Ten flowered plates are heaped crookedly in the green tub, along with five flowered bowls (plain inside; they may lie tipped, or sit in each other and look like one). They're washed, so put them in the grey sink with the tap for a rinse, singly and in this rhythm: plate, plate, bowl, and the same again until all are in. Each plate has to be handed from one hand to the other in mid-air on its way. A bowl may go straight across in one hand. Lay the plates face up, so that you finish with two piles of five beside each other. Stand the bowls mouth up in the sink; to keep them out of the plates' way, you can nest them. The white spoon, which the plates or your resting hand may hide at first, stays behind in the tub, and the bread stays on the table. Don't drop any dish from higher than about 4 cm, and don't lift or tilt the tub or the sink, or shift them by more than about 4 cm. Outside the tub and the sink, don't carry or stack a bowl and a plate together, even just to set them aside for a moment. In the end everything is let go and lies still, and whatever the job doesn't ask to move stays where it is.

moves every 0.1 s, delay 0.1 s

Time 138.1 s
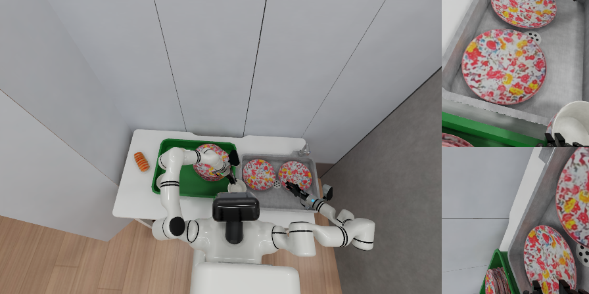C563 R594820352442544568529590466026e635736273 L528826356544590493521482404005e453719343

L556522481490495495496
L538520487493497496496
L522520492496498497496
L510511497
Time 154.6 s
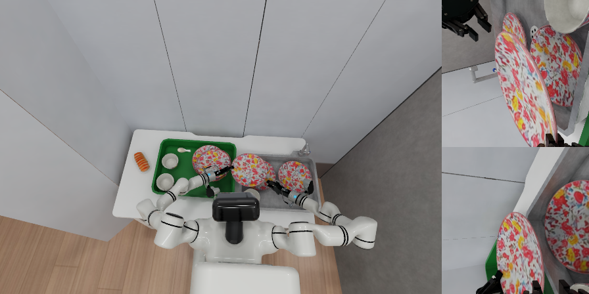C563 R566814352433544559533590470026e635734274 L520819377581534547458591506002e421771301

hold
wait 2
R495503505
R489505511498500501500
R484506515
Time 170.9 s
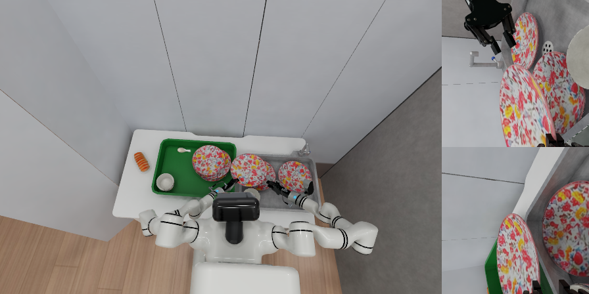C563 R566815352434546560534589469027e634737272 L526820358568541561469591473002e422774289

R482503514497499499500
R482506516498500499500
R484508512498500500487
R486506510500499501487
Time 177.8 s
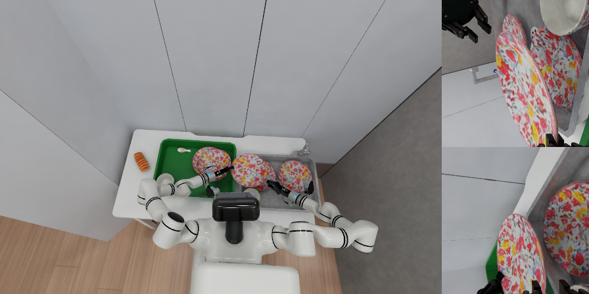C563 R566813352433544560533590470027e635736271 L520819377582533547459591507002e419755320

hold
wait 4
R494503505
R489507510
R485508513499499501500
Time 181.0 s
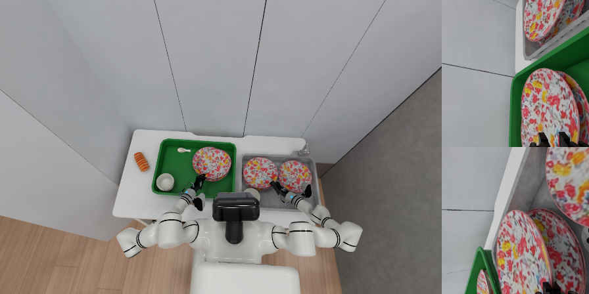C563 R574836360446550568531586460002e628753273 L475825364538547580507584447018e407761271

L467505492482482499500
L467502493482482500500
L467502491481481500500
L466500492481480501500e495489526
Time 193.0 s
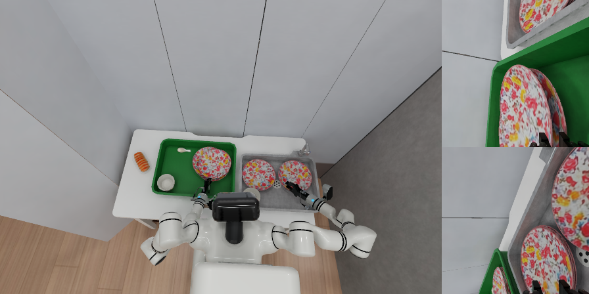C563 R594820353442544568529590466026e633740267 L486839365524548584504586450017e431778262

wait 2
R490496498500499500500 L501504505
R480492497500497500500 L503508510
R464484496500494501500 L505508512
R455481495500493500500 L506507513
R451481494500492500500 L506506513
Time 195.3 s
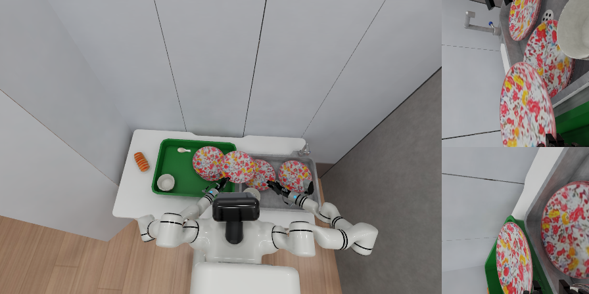C563 R566814352433544560533590470026e634737269 L519823361560543567475590465002e421774286

L530485489504514502498e501495523
L513494496501506500498
L505497499
hold
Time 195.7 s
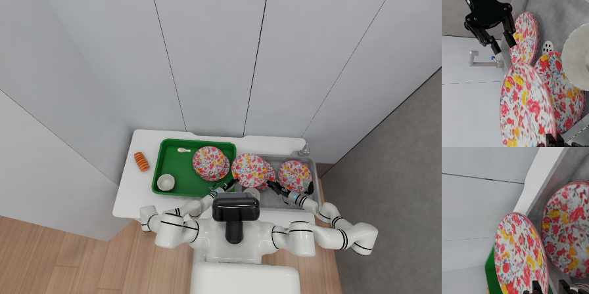C563 R566814352433544560533590470026e634738269 L526820358567541561470591472002e421773294

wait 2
R495506505501500502500
R491511509502500503500
R486513513502500504500
R483512515502500503500
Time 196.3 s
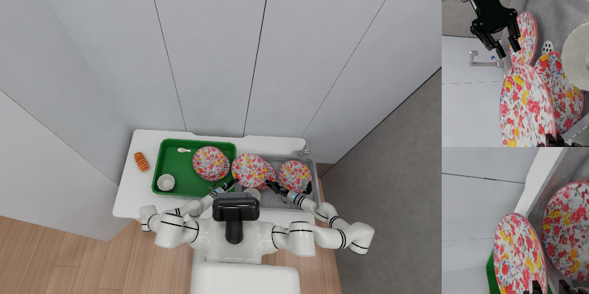C563 R564817354432542560531591472026e633742271 L526820358567541561469591472002e421773294

R484509513501500502487
R486507511500500501487
R493504507500500500477
R497501503500500500484
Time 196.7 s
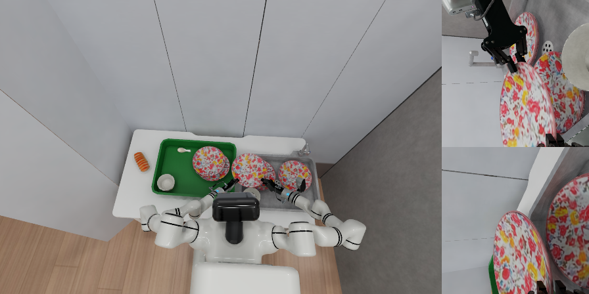C563 R558820359431539561529592473006e630749275 L526820358567541561470591472002e421773294

R500501501500500500494
hold
L499501499500500500522
L499500499500500500522
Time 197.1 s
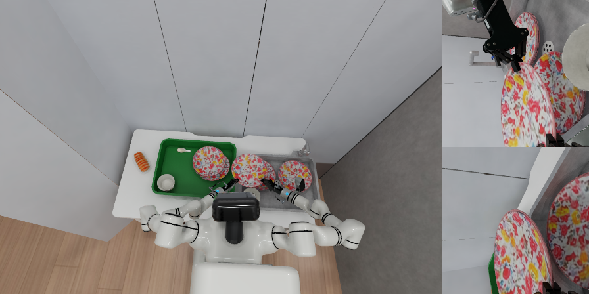C563 R558821359431540561529592473002e630749275 L526819358567541561470591472007e420772294

L492496493500500500516
L484492486
R510501499499503500498 L468498491501489502500
R521503498499506500498 L455504500502479503500
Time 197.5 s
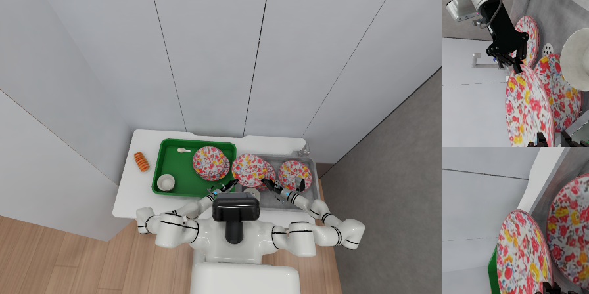C563 R559821359431540561529592473002e630749274 L522817355566541563470591473023e418772289

R538506495498510499498 L448515510502477503500
R549508493498513499498 L446522519502479504500e520506440
R558511492498515498498 L443526522503485506500e514501456
R560511491497516498498 L445525521503491504500
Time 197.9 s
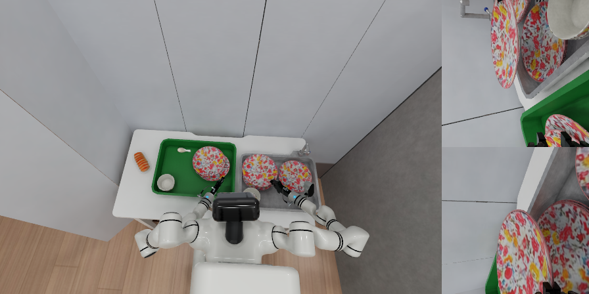C563 R575823358442542570525591467002e630748267 L501822361544540581473591470023e422774268

R561510491497516498498 L445526521503496506500
R561510490498516498498 L445526521503499507500
R561510490498516498498e499495489 L445525522504500508500e474489529
R560511490497516498498e500495493 L445523524506502510500e470485545
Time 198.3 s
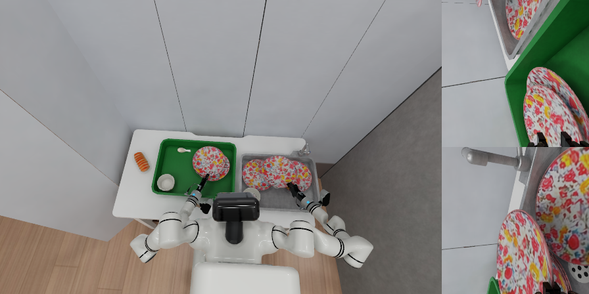C563 R603828355463546581518589457002e629747258 L476834370535539585470591471023e419772267

R555511493497514498498 L451521524506501508500
R549513495498512499498 L455519524506501507500
R528516500500507500498 L476517521504500504500
R511518504 L493515520503500503500
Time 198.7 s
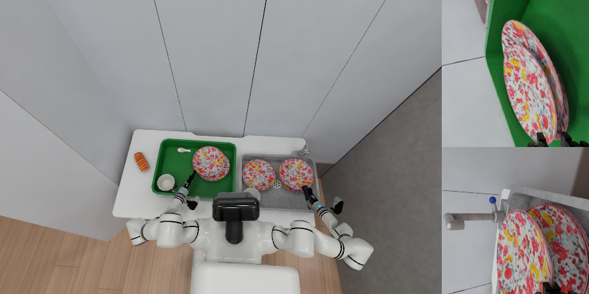C563 R623834353478550584512587452002e629748257 L458842379531536588462590477023e413769281

R499510504 L505508510
R499503502 L503502503
R499499501
hold
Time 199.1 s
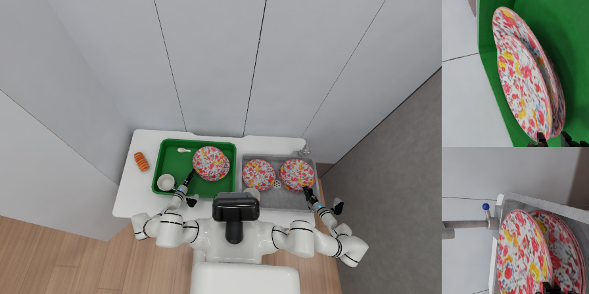C563 R623837354478549584512587453002e627752260 L459844382532535588462590478023e416771286

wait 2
R499508503502499498498 L504502506
R499517505504499497498 L507503513
R499521504504499498498 L507503515
R498520504503499499498 L505504513
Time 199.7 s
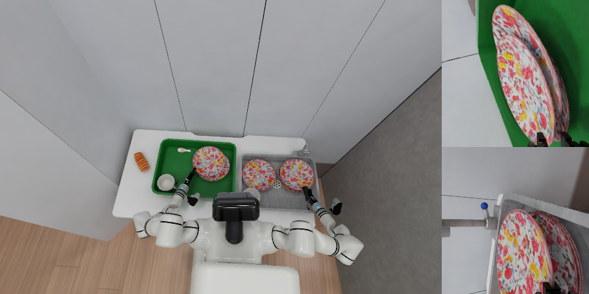C563 R623842355478546586515589456002e624757262 L461845385532535588462590478023e418772288

R498516503 L504505512
R497513502 L505505512
R500500500 L500500500
R500500500 L500500500
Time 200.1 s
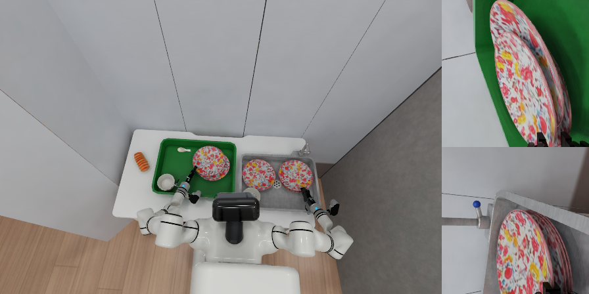C563 R622847355478545586516589457002e621763267 L463846388532535588462590478023e420773291

R502501500 L496503499
R501502500 L498502501
hold
hold
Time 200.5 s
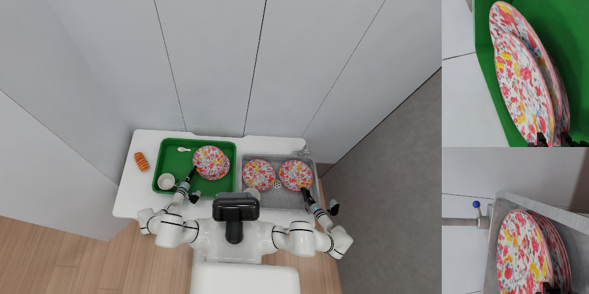C563 R623847355478545586516589457002e621763267 L461847388532535588462590478023e419772291

hold
R499501500 L500499499498503499500
R498502500 L500498498496506498500
R499499500499498499514 L496497500496508499500
R500495501497496499512 L496497500497508499500
R500494502488490495518 L495497500498508500500
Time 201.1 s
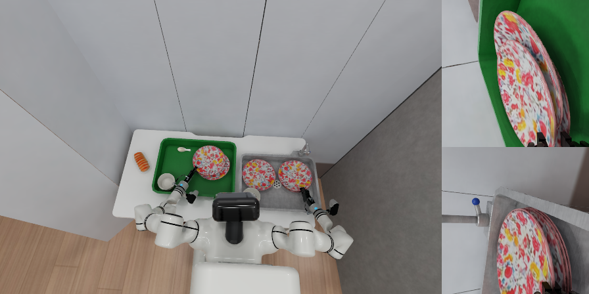C563 R622846355476547585517588456012e623759269 L462846386542539582464590476023e415768296

R500495501480483492510 L496497499497508500500
R503492501480480488507 L496496500497508499500
R506494501481480485500 L496495501497508499500
R506493499487486489500 L496496501498508500500
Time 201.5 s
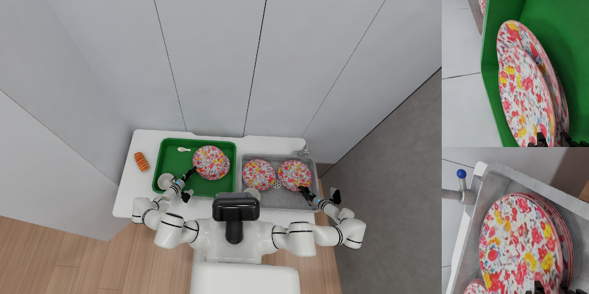C563 R620847353465573559540569439022e632744277 L461845385552542575464590475023e413763302

R507491499494491492500 L496496500498508499500e500495508
R507491487497496496500 L497497500497508499500e501498506
R507489480 L496497500498508500500
R508494484 L497497501500504500500
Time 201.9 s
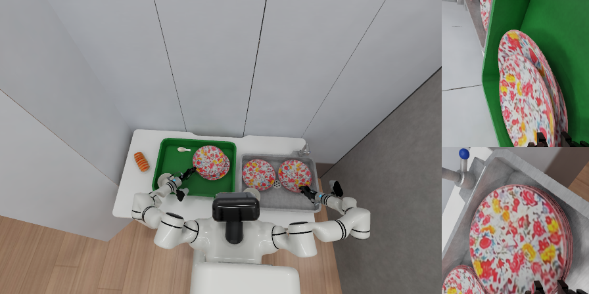C563 R621842350465578552549563440022e634735282 L461844385561543566464590475023e413761306

R505498494 L498499501
hold
hold
hold
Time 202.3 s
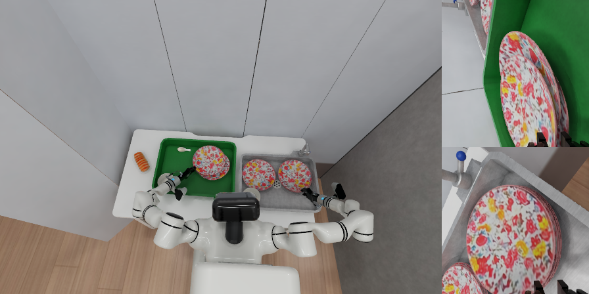C563 R622842348465578552549562439022e635733280 L460844385562543566464590475023e414761307

R490493501502499502505 L504503505
R478487501504498504505 L508507510
R462478500506496507500 L512507512
R452472500507495508500 L513507511
R445468500508495509500 L510507507500501500489
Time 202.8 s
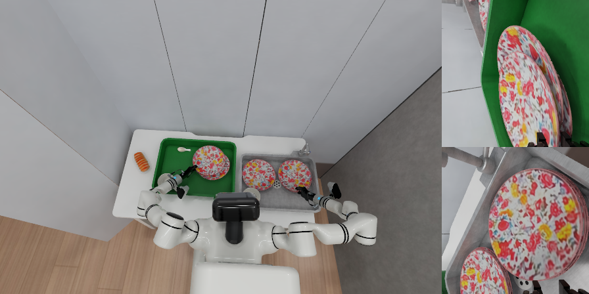C563 R607833349455570556546572448027e635731276 L463847389561543566464590475023e419765309

R444468500508494510500 L506506503500501500489
R443468499508494510500 L503503501500501500481e504506495
R443467501509494510500 L502501500500500500486e499503494
R444470500508495510500 L498501500500499500495
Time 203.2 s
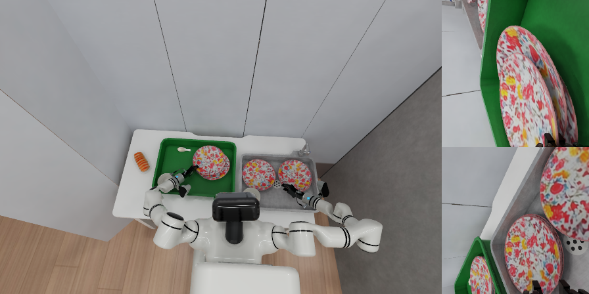C563 R586820350442556559541582461027e636730271 L465848390562543566463590476004e423767309

R447473501507495510500 L499500500
R461490505504497506500e498513505 L499488499
R476506510502499503500 L500477498
R488508507 L513469493500503500498
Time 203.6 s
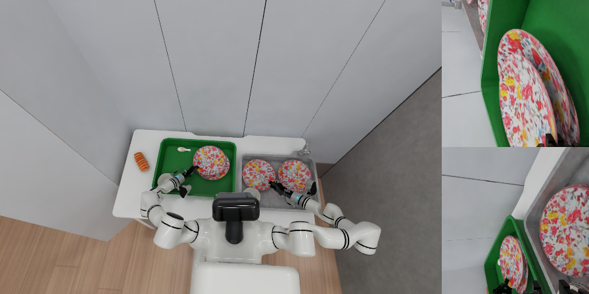C563 R567813351433544560533590470027e635734270 L466844389562543565463590476003e418763308

R497503503 L528469488500507500498
R501502500 L545471483500511498498
R502502500 L549476484501512499498
R501502500 L554477482501512499498
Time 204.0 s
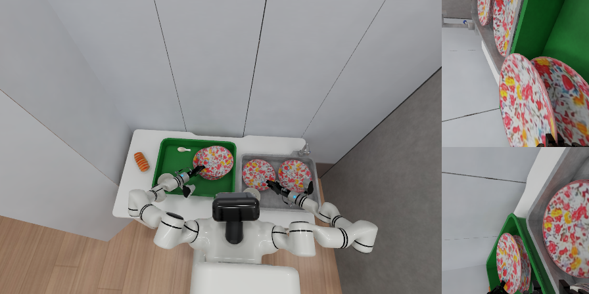C563 R566813352433543560532590471027e635736271 L482834383570543557461590481003e410755309

R501502500 L554478481500512499498
R501502500 L554478482500513498498
L554477482501513498498
L552479483501512499498
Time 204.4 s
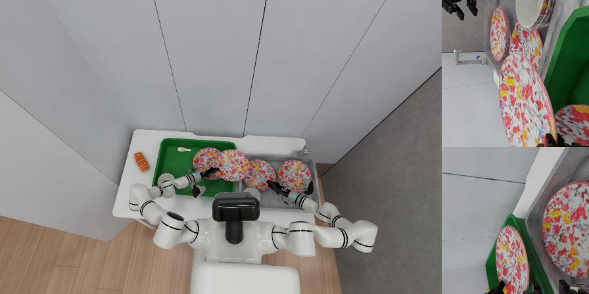C563 R566814352433544560533590471027e635736271 L504826376580542544459591488003e412752315

L550480482501511499498e516490524
L538485487501509499498e514492520
L528488491500506499498
L514494496500503500498
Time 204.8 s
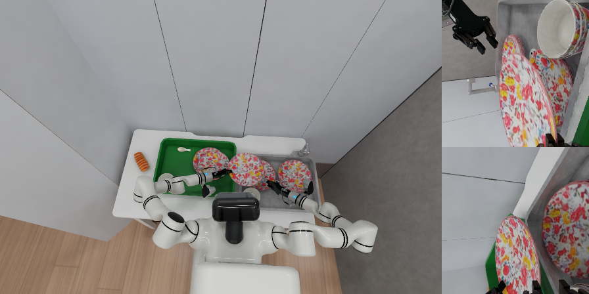C563 R566814352433544560533590470027e635736271 L519820371585541534459591493003e417750321

L506496498
L501498500
hold
L501498501
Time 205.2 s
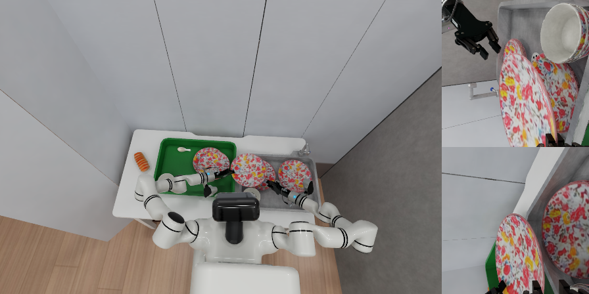C563 R566814352433544560533590470027e634737272 L521819370585541533459591494003e418749322

L501498500
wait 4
R494503505
R488506510499500501500
R483507513
R482508515
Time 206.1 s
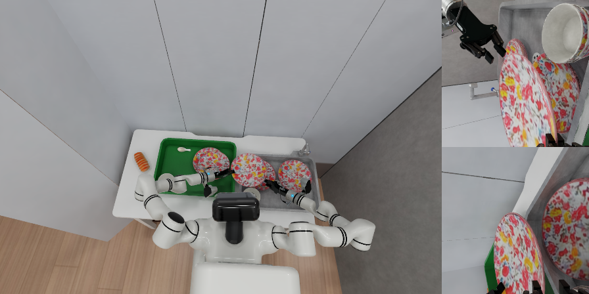C563 R562816355433544559532590470027e634740274 L521819370585541533459591493003e418749322

R484507513500500501487
R487506510500500501487
R493504506500500501477
R497501502500500501484 Le498505496
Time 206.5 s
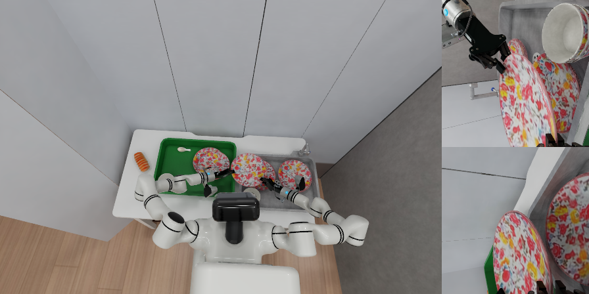C563 R557819359433544559532590470006e632744278 L521819370585541533459591493003e417749322

R499499500500500500494 Le498505495
R500500500
L500500500500500500522
L500500500500500500522
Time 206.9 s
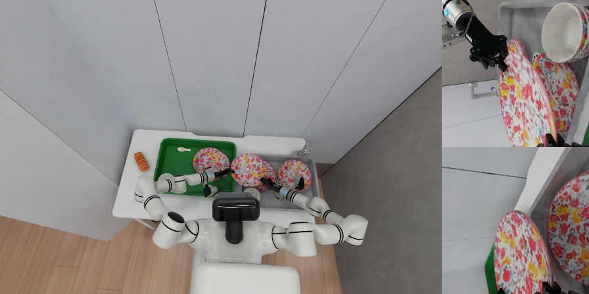C563 R557819359432544559532590470002e632744278 L521819370585540533459591493007e416750321

L491496497500500500516
L481493493
R507504500499502500498 L470496496498493505495
R514509499499504499498 L465500498496487509495
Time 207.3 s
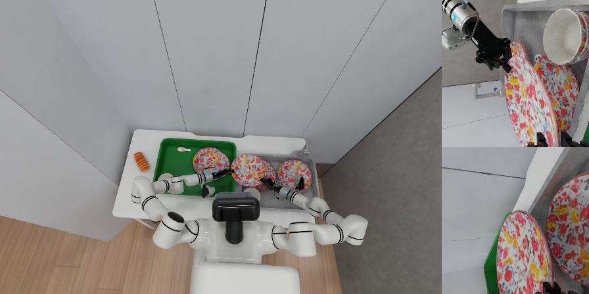C563 R558820359433544560532590469002e632745277 L516816368584542535458590492022e412748316

R525518499498508497498 L461503499493482511500
R531523498497510497498 L459505500491480512500
R531528498497510497498 L459508501489480514500
R526529500498508497498 L459509502487480515500
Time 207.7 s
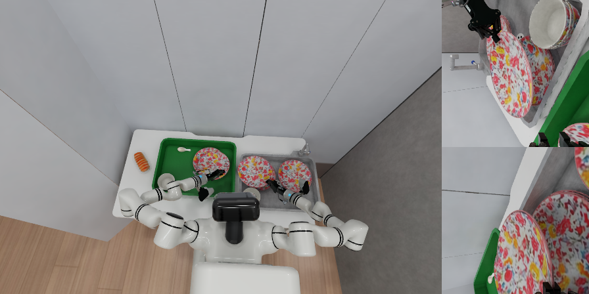C563 R570828359443549566532587463002e631748273 L500817368564560548449580469019e405749306

R514524502499505499498 L459508503487485515500e501504498
R504518504 L457508504486490516500e501490513
R498508503 L454509505484493516500
R497501502 L452506509485498518500
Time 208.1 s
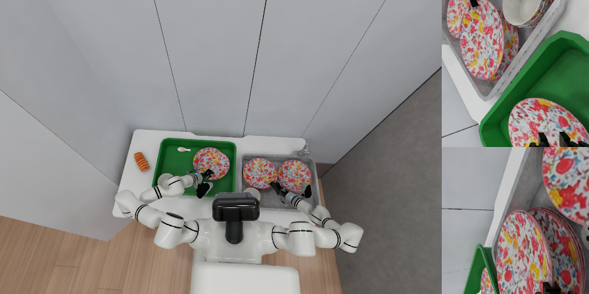C563 R574836359447551568531586460002e629752272 L486821367544579542442561446019e405747307

R498498501 L447505511485501519500
L446504511484502519500
L445505511484504521500
L445506510484506521500
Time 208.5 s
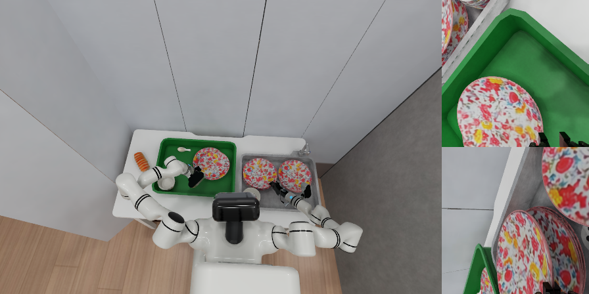C563 R574836359447551568531586460002e628753272 L463825368519597514425524439019e410732322

L446506508484507522500
L446507507484507523500
L451509506486508522500
L455511504488508521500
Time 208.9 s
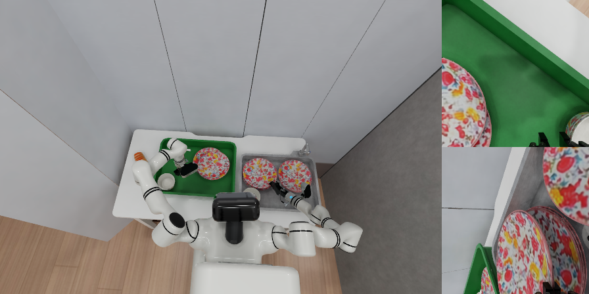C563 R573836359446551568531586460002e628753272 L441828370489599491415486449019e423731333

L470516501494508514500
L485520499498506507500
L492514498499503503500
L494505499
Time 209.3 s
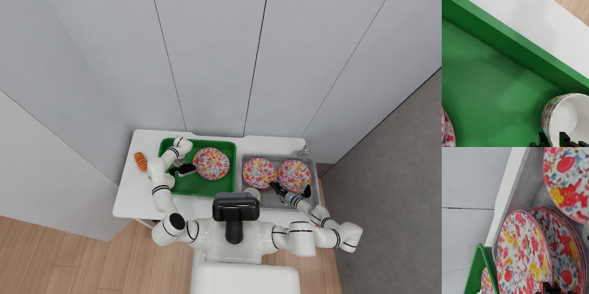C563 R573836359446550568531586460002e628753272 L434835370476596486413472459019e433735337

L495500500
L495500500
L495500500
L495500500
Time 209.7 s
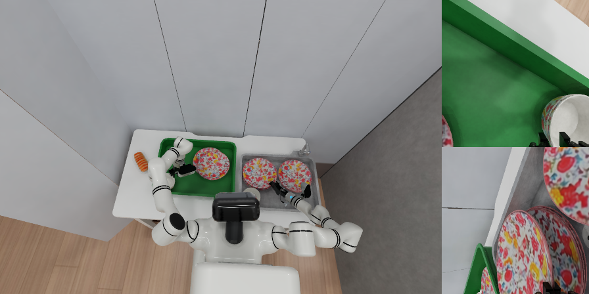C563 R573836359446550568531586460002e628753272 L433835370475596486413472459019e433736337

L497500499
L498500500
hold
hold
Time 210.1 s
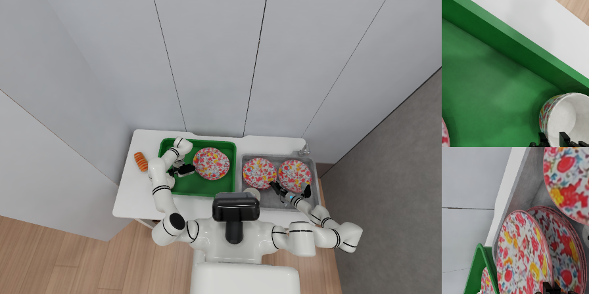C563 R573836359446550568531586460002e628754272 L432835370475596486414471458019e433736337

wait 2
R500509503503499499498 L499506499
R501517505506497499498 L497511498500500499500
R501522504505498499498 L496515497
R499521503504499499498 L495516498
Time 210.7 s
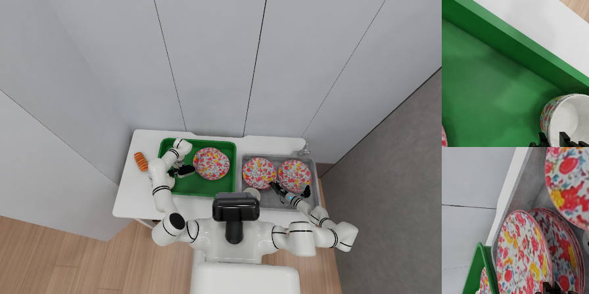C563 R574841361445547569534588467002e625758274 L432838370476596486414472458019e433738337

R498516502 L497515498500500499500
R499512501 L497514498
R499504501498499499514 L497508498500500499481
R499498500496497498512 L499503499500500499481
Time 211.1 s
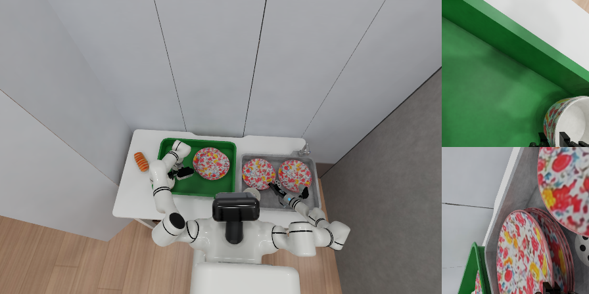C563 R573846361445547569535588468004e623760278 L431843369477596486413473458009e433741336

R499494500491490491517 L499500501500500500492
R500496499486483484510 L500500501
R503493503487481480507
R505494505488481479500 L501500501
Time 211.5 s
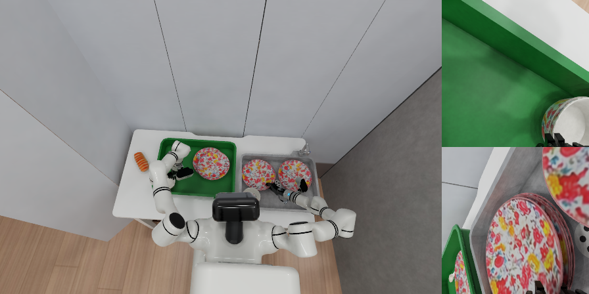C563 R572846359443567547555574461021e627747290 L430843369477596486413473458004e432740336

R506492503493486485500 L501489501
R507489504498490490500 L500478501
R510490492499496495500 L498483502
R513486489e511486484 L497493502
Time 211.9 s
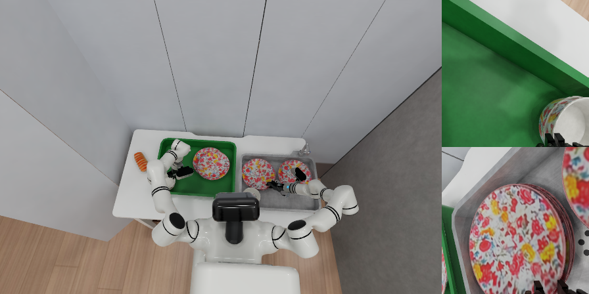C563 R573842358448578534571562466022e627731303 L430838369477596486413473458004e431738336

R515472489500502500500e514477478
R514459491500502500500
R522461494506508507505
R531469494510514514505
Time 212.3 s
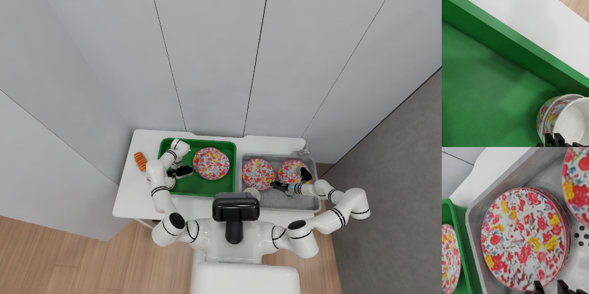C563 R576826357444573540567568469024e632725293 L430838369477596486413473458004e431738336

R542486482507519517500
R540488482507518517500
R534491484507517516500
R529492488507515515500
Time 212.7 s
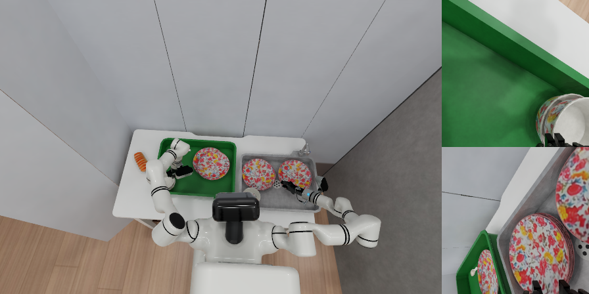C563 R591818352440552561540585466026e635732273 L430838369477596486413473458004e431737336

R515504497504510510500
R502515505501505504500
R497509506
R500504502
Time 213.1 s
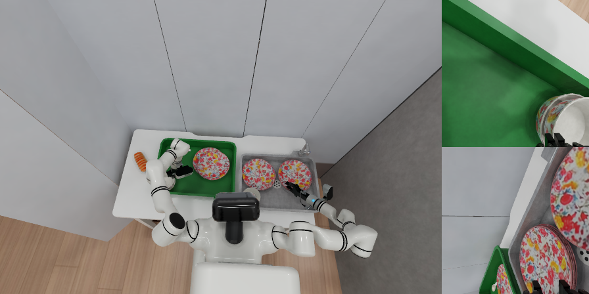C563 R593819353441544568529590467026e634739267 L430838369477596486413473458004e431737336

R503503500
R502503500
R502503499
R502503499
R502502499
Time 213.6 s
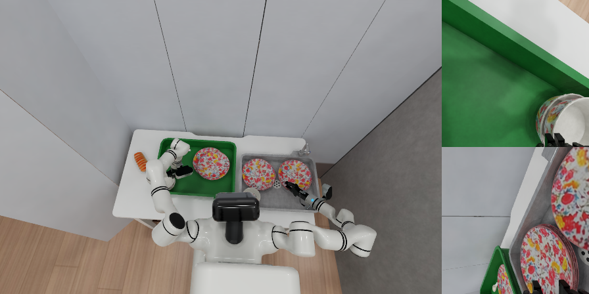C563 R593820353441544568529590467026e633740268 L430838369477596486413473458004e431737336

R502502500
hold
hold
hold
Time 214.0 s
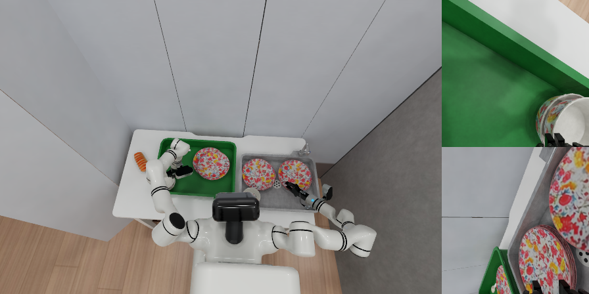C563 R594820353442544568529590467026e633740268 L430838369477596486413473458004e430736336

hold
L500488499
L500475499
L518472497500490500497
L537475493500480500497
L554485490499477499497
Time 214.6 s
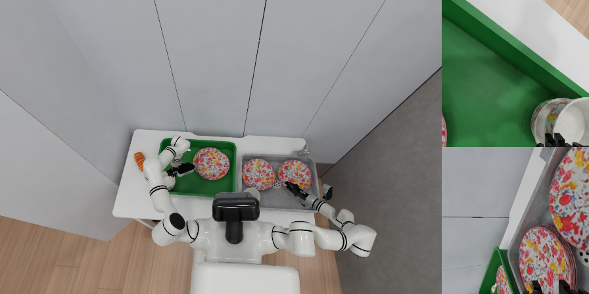C563 R594820353442544568529590467026e633740268 L437828367479596483422473444004e432733337

L558492488499475500497
L561495487499474500497e532497509
L560495487499474499497e531495508
L559494489500473500497
